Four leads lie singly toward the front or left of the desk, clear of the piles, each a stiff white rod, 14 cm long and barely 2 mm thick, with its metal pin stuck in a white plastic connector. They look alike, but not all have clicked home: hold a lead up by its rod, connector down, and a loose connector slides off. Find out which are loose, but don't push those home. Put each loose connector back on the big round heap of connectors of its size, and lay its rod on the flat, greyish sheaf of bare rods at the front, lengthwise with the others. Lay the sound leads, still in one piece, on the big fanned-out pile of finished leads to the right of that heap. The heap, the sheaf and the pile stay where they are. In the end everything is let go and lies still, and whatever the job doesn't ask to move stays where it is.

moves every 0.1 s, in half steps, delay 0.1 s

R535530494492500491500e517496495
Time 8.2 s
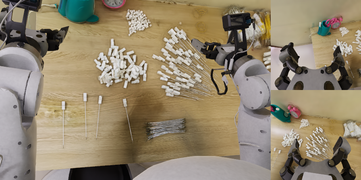C569 R602659338480558579597501524121e627654216 L483653330509558581600499490121e483650206

R631596472475502472500e559484480
R747648440455506453500e604466466
R685598452470508467500e575474475
R705568441470508465500e579464476
R738556421463506462500e591450476
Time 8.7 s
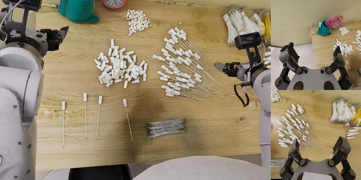C569 R638681329498577563595482524121e640649212 L483653330509558581600499490121e483650206

R719532430470510467500e578454481
R592502470489504486500e535478492
R519500493
hold
hold
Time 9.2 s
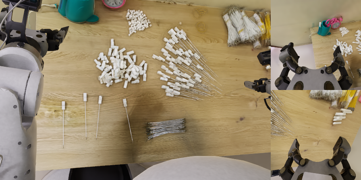C569 R669686318515585550592470524121e652642209 L483653330509558581600499490121e483650205

hold
L505516491494500499500e497500494
L519562466482496499500e492496477
L539618430464494500500e484492454
L558662387449494501500e477486437
L564672351443492502500e471480428
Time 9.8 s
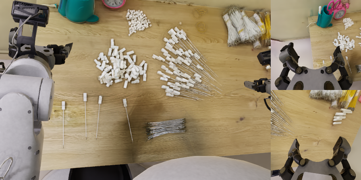C569 R669686318515585550592470524121e652642209 L487669320505571570600497496121e481649200

L563668325441492502500e471474428
L557642322446494503500e475474435
L544606342456496503500e481476448
L529560398474498502500e486484468
L513524455490500502500e494492487
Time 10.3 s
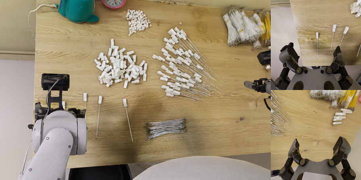C569 R669686318515585550592470524121e652642209 L500704281500594533600498505121e475643185

L502506489
hold
hold
hold
L500506498500500500460
L500510498500500500460
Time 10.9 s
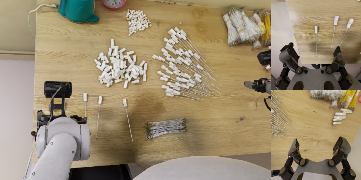C569 R669686318515585550592470524121e652642209 L501706278499595531600499505115e474642183

L501512496498500500460
L501514496498500500460
L502514498500500498460
L502512498500500498463
L501514496500500500479
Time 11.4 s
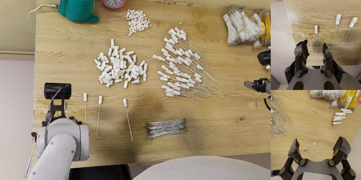C569 R669686318515585550592470524121e652642209 L501709277499595531600499505041e474642183

L502514498500500500491
L502512498
L502510498
L502510500
L502512500
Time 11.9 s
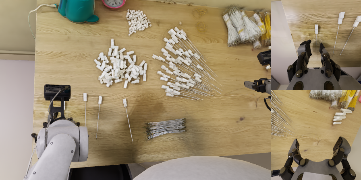C569 R669686318515585550592470524121e652642209 L501712277499595531600499505026e474642183

L502510500
L502508500
L504508499e493500505
L504508499e491500506
L500508500
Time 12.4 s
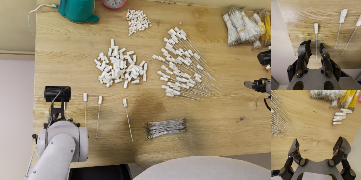C569 R669686318515585550592470524121e652642209 L501714276499595531600499505026e474642183

L500500500
L500500500
hold
hold
hold
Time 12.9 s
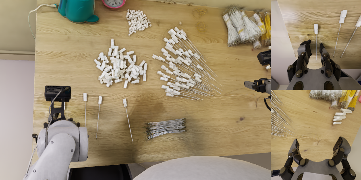C569 R669686318515585550592470524121e652642209 L501714277499595531600499505026e474642183

hold
L502504500500500500485
L506506499502500500485
L506506499500500500480
L503504495498500500487
L503504495
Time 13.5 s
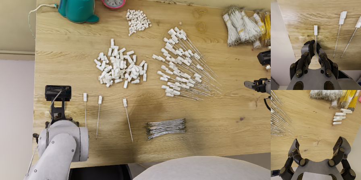C569 R669686318515585550592470524121e652642209 L501715277499595532600499505002e474642184

L502502498
L502502498
L501504496
L502476498514500500500
L502450498531500501500
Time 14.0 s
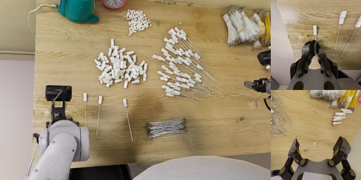C569 R669686318515585550592470524121e652642209 L502714277499594534600499505000e474642182

L501416494535500502500
L501396492533500503500
L502432498520502501500
L503480495
L500496500
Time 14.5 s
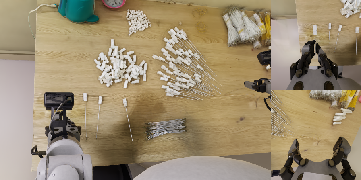C569 R669686318515585550592470524121e652642209 L502697277498584554600500505000e471634170

L500494502
L501494504
L501494504
L500496502
hold
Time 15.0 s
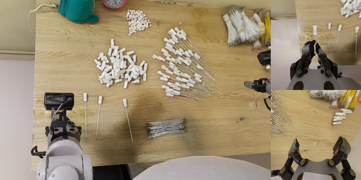C569 R669686318515585550592470524121e652642209 L502697277498584555600499505000e471634170

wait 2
L505502503500500498500e501504504
L520506513501500492500e500510514
L543510525502502486500e499522531
L561512536501502480500e498530547
L575512548500504476500e497536563
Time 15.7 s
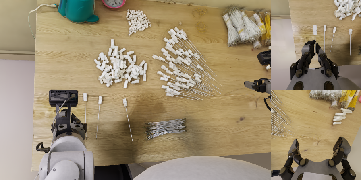C569 R669686318515585550592470524121e652642209 L508698280505583555600491504000e470636175

L587512556500506474500e495538578
L591508560497506472500e495536588
L592504561495508472500e494532596
L586502564496508474500e493526603
L577500562494506479500e492518607
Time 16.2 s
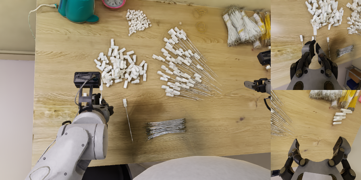C569 R669686318515585550592470524121e652642209 L534701295532580550593463499000e469645197

L567498560493506483500e492510607
L557494559491506485500e493502605
L544494557492504489500e495494600
L532492555493502493500e495488590
L522494547493502497500e497486578
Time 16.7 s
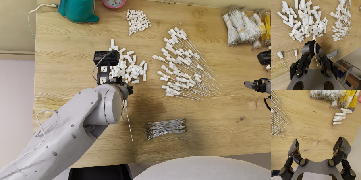C569 R669686318515585550592470524121e652642209 L548700307545578543587451499000e467646219

L513494542494500499500e499486563
L507496531e498488547
L503496520498500500500e498492527
L503500506e500496510
L500502502
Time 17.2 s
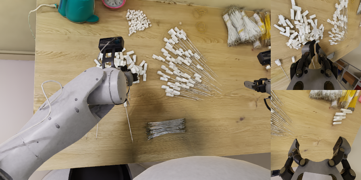C569 R669686318515585550592470524121e652642209 L551698315546579540586450501000e467643232

hold
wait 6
L500502500483500497500
L500504500467500496500
L496498513463498498500
L498496514463498498500
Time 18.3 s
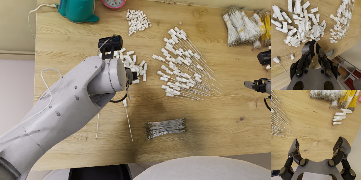C569 R669686318515585550592470524121e652642209 L551700313547584525586449509000e469641238

L498492514463498498500
L496490515463498498500
L497484517463498498500
L497482517461500499500
L497476519463500498500
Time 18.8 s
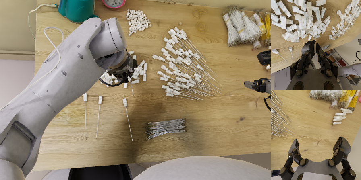C569 R669686318515585550592470524121e652642209 L551698313549587493584454528000e474635253

L497472519463498498500
L498448513479500497500
L499426508
L499450504e474476515
L499486504e485484509
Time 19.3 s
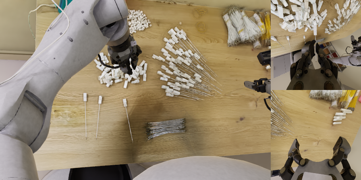C569 R669686318515585550592470524121e652642209 L552686315551582476583459537000e478626264

L492504501
hold
hold
hold
hold
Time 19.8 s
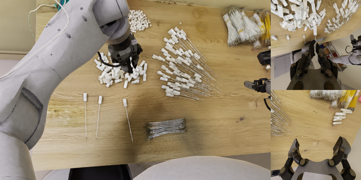C569 R669686318515585550592470524121e652642209 L551686315551583476584459537000e477624265

L504502501e502500502
L518508499504502501500e509498505
L536516498508506501500e517496507
L554524495510510500500e528496509
L568528496514510500500e535494512
L579532497518510499500e539490514
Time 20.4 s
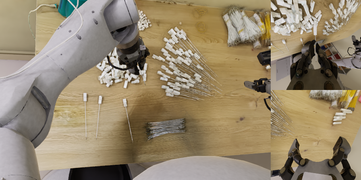C569 R669686318515585550592470524121e652642209 L559690316550584480585457531000e481623267

L583536498520512499500e543488515
L585536500522510498500e549486514
L586534504524506498500e549486514
L583532508526504500500e551484512
L573530514529500501500e551482512
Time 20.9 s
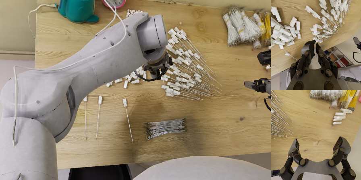C569 R669686318515585550592470524121e652642209 L581698318551586495585450516000e492620270

L566524519528498499500e548480508
L557520525529496501500e548482506
L546514531529494501500e545482504
L540506532526494500500e541482503
L526502534523492502500e535484502
